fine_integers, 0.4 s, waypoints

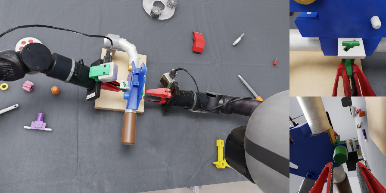R 359 14 87, 8 99 8, -25 10 -96, 26. L 381 115 107, -12 -86 -49, -99 14 -1, 5. Camera 153 198 700, 31 -25 -92, -10 -97 24
35890,1429,8743,-14718,2517,1384,2647,38131,11455,10707,14440,-16707,8528,549

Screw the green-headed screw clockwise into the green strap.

36715,1219,8994,-14891,2380,1097,2592,38131,11630,10512,14489,-16740,8530,0
